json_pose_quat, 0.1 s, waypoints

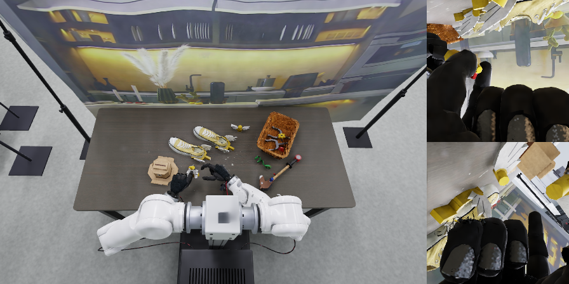R 307 75 102, -21 98 -1, -98 -21 -3, 40, tips -6 -133 204, 0 -177 198, 2 -128 109, 15 -127 98, 24 -125 89. L 295 139 106, 44 -75 -49, 76 2 65, 6, tips -4 153 184, 0 158 179, -18 123 105, -6 123 92, 0 126 80. Camera -151 42 1347, 47 -2 -88, 0 -100 2
{"right": {"position": [0.307, 0.075, 0.102], "rotation": [0.450, -0.560, 0.439, 0.540], "gripper": 0.040, "thumb": [-0.006, -0.133, 0.204], "index": [0.000, -0.177, 0.198], "middle": [0.002, -0.128, 0.109], "ring": [0.015, -0.127, 0.098], "little": [0.024, -0.125, 0.089]}, "left": {"position": [0.295, 0.139, 0.106], "rotation": [0.502, 0.696, 0.511, -0.051], "gripper": 0.006, "thumb": [-0.004, 0.153, 0.184], "index": [0.000, 0.158, 0.179], "middle": [-0.018, 0.123, 0.105], "ring": [-0.006, 0.123, 0.092], "little": [0.000, 0.126, 0.080]}}

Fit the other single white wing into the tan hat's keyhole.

{"right": {"position": [0.304, 0.098, 0.097], "rotation": [0.446, -0.566, 0.441, 0.534], "gripper": 0.042, "index": [0.000, -0.176, 0.198]}, "left": {"position": [0.295, 0.140, 0.106], "gripper": 0.000, "thumb": [-0.004, 0.152, 0.184], "index": [-0.001, 0.158, 0.179]}}
